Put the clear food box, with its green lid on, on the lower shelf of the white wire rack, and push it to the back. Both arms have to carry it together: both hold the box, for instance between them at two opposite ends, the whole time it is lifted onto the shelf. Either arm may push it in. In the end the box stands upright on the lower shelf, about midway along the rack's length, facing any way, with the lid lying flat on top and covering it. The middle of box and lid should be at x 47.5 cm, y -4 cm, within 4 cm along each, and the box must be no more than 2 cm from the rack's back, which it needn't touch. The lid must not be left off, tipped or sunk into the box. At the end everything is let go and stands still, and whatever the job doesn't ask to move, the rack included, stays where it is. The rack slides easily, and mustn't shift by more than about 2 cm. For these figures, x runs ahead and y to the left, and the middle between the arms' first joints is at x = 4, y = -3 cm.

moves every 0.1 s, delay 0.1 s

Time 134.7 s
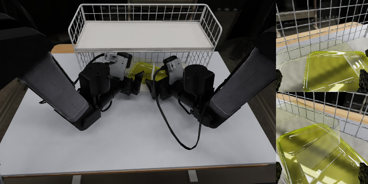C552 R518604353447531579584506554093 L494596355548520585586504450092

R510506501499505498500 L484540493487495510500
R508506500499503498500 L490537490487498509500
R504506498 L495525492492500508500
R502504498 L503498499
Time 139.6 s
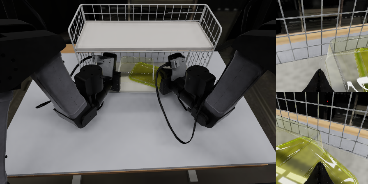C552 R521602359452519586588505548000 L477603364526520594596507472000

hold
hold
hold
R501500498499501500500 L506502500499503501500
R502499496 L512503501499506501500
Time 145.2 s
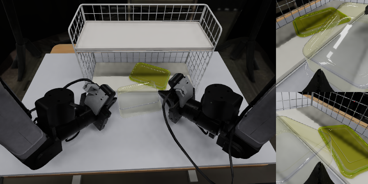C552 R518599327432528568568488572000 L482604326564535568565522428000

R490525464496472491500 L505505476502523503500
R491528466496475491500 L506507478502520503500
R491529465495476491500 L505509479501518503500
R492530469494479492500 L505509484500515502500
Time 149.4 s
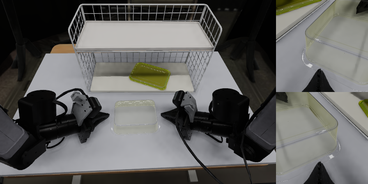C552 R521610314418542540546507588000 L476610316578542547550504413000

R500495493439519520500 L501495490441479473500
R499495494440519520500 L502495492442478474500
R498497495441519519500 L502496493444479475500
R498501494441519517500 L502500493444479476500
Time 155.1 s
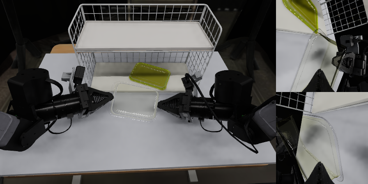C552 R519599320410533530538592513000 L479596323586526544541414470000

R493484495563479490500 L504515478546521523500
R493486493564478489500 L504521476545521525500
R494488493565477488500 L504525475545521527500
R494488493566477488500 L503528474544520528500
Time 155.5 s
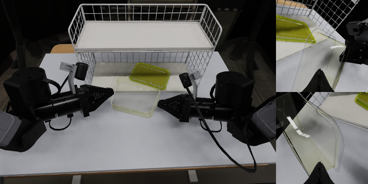C552 R518598319410531530544563564000 L480590324587520545549457424000

R494489493566477487500 L502530474543520528500
R495490493565477487500 L502532474542520529500
R495490494565477486500 L501533474541520529500
R495491494564477486500 L501532475540519529500
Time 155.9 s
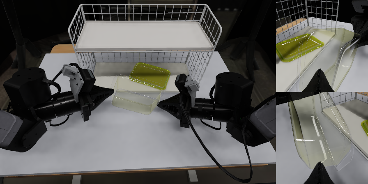C552 R518598317410532530535513593000 L481588323587520546544514411000

R496491496564478485500 L501532475541519530500
R496491497565479485500 L501533476541519530500
R496491497565479485500 L501534476542519531500
R495491497565479485500 L501534476542519531500
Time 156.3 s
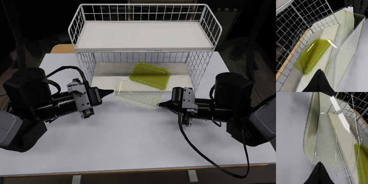C552 R517600315410533530515458590000 L482587322586520547524566429000

R495493497562480486500 L502536476538518530500
R496494497558481487500 L502537475534517528500
R496496498551483489500 L502539476527516526500
R496496498546485490500 L502539477523514523500
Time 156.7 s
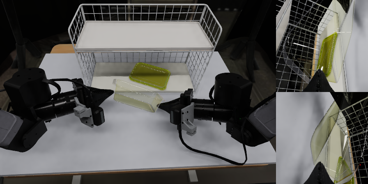C552 R518602314411534531490420559000 L482589320586520548496594467000

R495499499540486491500 L502541477517513521500
R496502499535487492500 L502543477513512520500
R496501498526490495500 L502541476505511515500
R495500498519492498500 L502539475498509512500
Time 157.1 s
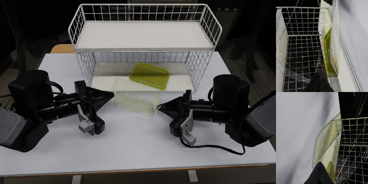C552 R518605314411535531475409532000 L483592320585522548479598493000

R495496498513494500500 L501535476493507508500
R495494499511495501500 L501532476491506506500
R495493499509496502500 L501531477489505505500
R495493499507496502500 L501531477488505505500
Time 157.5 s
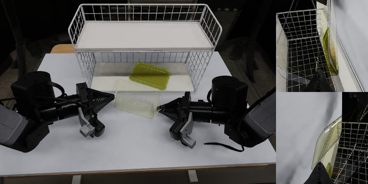C552 R519607314412536530470407522000 L483594319585523547473596503000

R495493499506497503500 L501531477488505504500
R495493499506497503500 L501531476487505504500
R495492499506497503500 L501531476487505504500
R495492499506497503500 L501531476487505504500
R495492499506497503500 L501531476487505504500
R495492499506497503500 L501531476487505504500
R495493499506497503500 L501531476487505504500
R495492499506497503500 L501531477487505504500
R495492499506497503500 L501531476487505504500
R500500500500500500500 L500500500500500500500
hold
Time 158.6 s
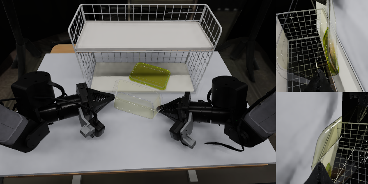C552 R519607314412536530470407521000 L483594319585523547472596503000

hold
L499506495
L499509493496500501500
L499510493496500501500
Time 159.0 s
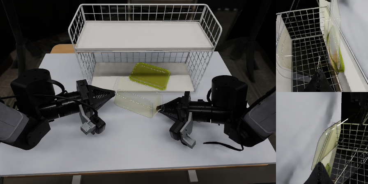C552 R518607314411535530470407521000 L484592320585521548473596506000

L499510493496500501500
R500502501 L499512493496500502500
R499503501499502498500 L500514494495499502500
R499504501 L500516493495500503500
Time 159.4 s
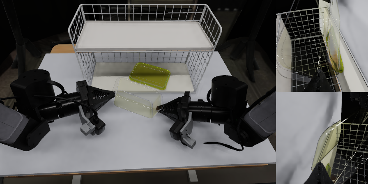C552 R518607314411535530470407521000 L483593320585521548473596506000

R500504502501502497500 L500519493494500504500
R501503505502503497500 L499524491492500506500
R502504505503503496500 L498529489491500507500
R502505506504503496500 L496534487489499508500
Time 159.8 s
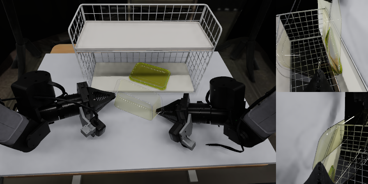C552 R518609313412539529467408524000 L484594319585522547472596506000

R502504507504503496500 L495538486487499509500
R502504507505504496500 L495540485486499510500
R501504507505504496500 L495541485485499510500
R500504507505503496500 L494543484485499510500
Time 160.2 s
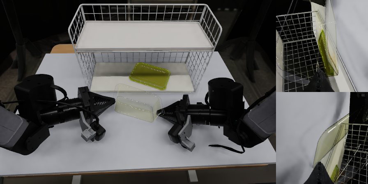C552 R519611313414542530465410524000 L483598317584528546468595502000

R500504505504503496500 L495543483485500510500
R499504504504502496500 L496542482485500510500
R498504504504501497500 L497537483486501509500
R497503503504500498500 L498531485488501508500
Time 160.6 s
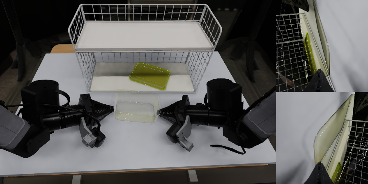C552 R519612314417544533462411524000 L483605315581538544462592492000

R497503501503500498500 L498526487490501506500
R496503499503499499500 L498519490493501505500
R497504497502498499500 L498514493495502503500
R499504496501497499500 L497511495496502503500
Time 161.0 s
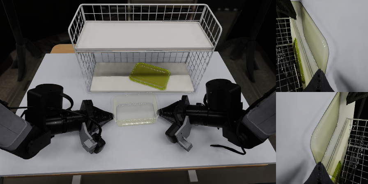C552 R519613314418545535461411523000 L483610312580544540458590486000

R501505495501496499500 L496508495497502502500
R504506495500497499500 L494507496498502501500
R507506495500497499500 L491505497
R510506496 L488504499
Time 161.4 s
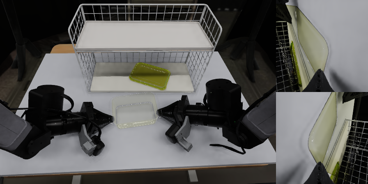C552 R519612314417544535461410521000 L482611310581546538456589486000

R513507496 L486504499
R514508499498501498500 L486504502499498501500
R516508501498503497500 L486504504499496502500
R515509501498504497500 L488504504498496502500
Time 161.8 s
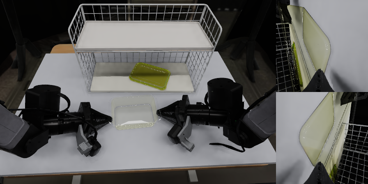C552 R519611314415542531462409518000 L481611310582544536458590487000

R514510500498504497500 L489505503498496503500
R513513499497504496500 L490506503498496503500
R513513498497504496500 L490506503498496503500
R513514498497504496500 L490506504498495503500
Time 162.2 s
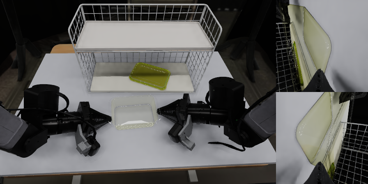C552 R519610314415541532463409518000 L480610310582544536458590487000

R513514498497504496500 L490506504498495502500
R512512499497503496500 L492505503499496502500
R509510500498503497500 L494505502499497502500
R505508500498502497500 L496505501499498502500
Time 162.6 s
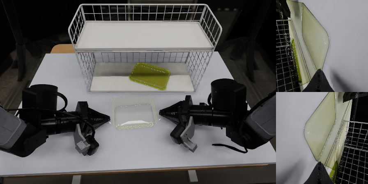C552 R521612314416542533462409519000 L479611310582544537458589486000

R503507499498501497500 L497504501
R502506500 L498503502
R502505500 L499502501
R502504501
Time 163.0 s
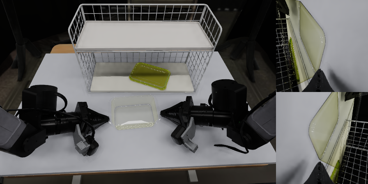C552 R522613313416544533461410520000 L478611311581546538457589485000

R501503501
hold
hold
hold
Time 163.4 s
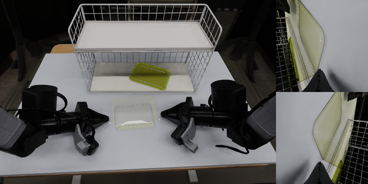C552 R523614313417545533460411521000 L478612311580546538456589485000

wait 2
R507501501494505500514 L495500493494498499500
R515502500488511500506 L490500488489496498500
R521497500483517503500 L483495489486491498500
R523489498481521506500 L479490492485487498500
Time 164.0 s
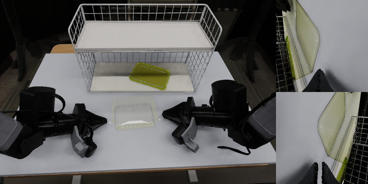C552 R525614314420548535460413528005 L476612309579548539456588479000

R520485503475528512510 L482487494479482495500
R516484507469534517510 L485489493472478492500
R513481518464542526516 L488491491462472487500
R511477525461547533511 L488491491455467483500
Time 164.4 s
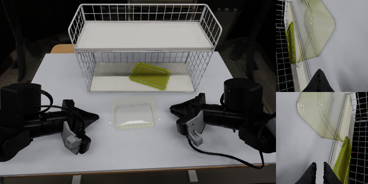C552 R529609315424547544476416548012 L472606310575549544464587465000

R508479529462548538514 L490489494454464481500
R504480530465546540509 L492487497456463480500
R498480534470544543511 L495484502460464480500
R492479539475543545507 L497480505464466480500
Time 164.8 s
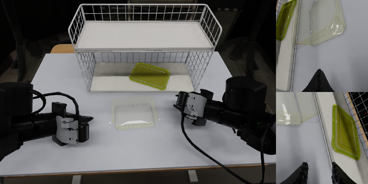C552 R531604323436547561532445577033 L468602308568556547499565424000

R487482541479540545509 L498479507467467480500
R484482541484537544506 L499478508470467480500
R483484541489531538506 L501477508474471481500
R482486539493525531500 L502476509478473482500
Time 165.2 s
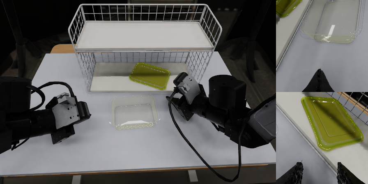C552 R529606332446546570569477568043 L466599310563560548529539413000

R481489539497518523500 L502477510484478485500
R480492538498513516500 L503477510488481487500
R477493538500510513500 L504477510492484489500
R477493538501508510500 L506476511494486490500
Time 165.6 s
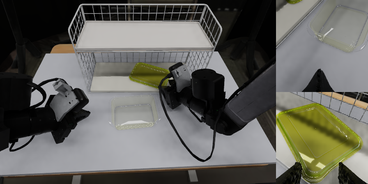C552 R524607346453542577585499552046 L465597310560563549554513417000

R480495530501505508500 L507476512498490492500
R483495522501503506500 L507476512501493493500
R489495512501502504500 L506477511503496495500
R493496507501502504500 L505478511504497496500
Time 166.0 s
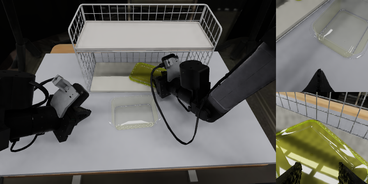C552 R519606356453538580587504549046 L466596311559564550562504422000

R496497503501501503500 L505478511505498497500
R496497502501501503500 L505478510506499497500
R496496503501501503500 L505478510506499497500
R496495503501501503500 L505478510506499497500
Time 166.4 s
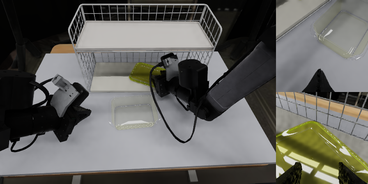C552 R518606356453539580587504549046 L466596311559564550563502423000

R496495503501501503500 L504481509505500498500
R497495502502501502500 L503488506504500498500
R497497501 L501495503
R497497500 L501498501
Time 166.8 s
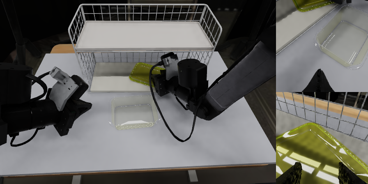C552 R518606357454538580588505548046 L467591313560560553564504423000

R497495500
R497494501
R498495501
R499496500
